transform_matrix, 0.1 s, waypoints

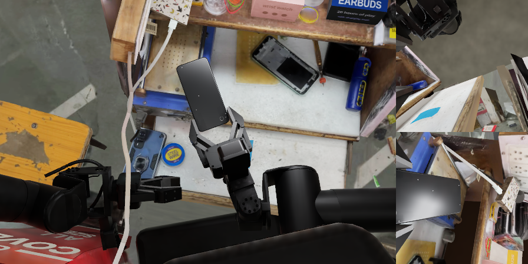R 335 -29 176, 94 15 -31, 17 -98 5, 70. L 211 69 118, -11 -99 -9, 43 3 -90, 53. Camera 152 31 864, 23 -4 -97, -16 -99 0
right matrix: 0.295 0.174 0.939 0.335 0.099 -0.983 0.151 -0.029 0.950 0.049 -0.308 0.176; gripper: 0.070
left matrix: -0.896 0.430 -0.114 0.211 0.140 0.029 -0.990 0.069 -0.422 -0.903 -0.086 0.118; gripper: 0.053

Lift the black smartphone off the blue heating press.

right matrix: 0.295 0.284 0.912 0.254 0.138 -0.958 0.253 -0.089 0.945 0.051 -0.322 0.170; gripper: 0.050
left matrix: -0.899 0.426 -0.102 0.212 0.127 0.031 -0.991 0.070 -0.420 -0.904 -0.082 0.119; gripper: 0.054
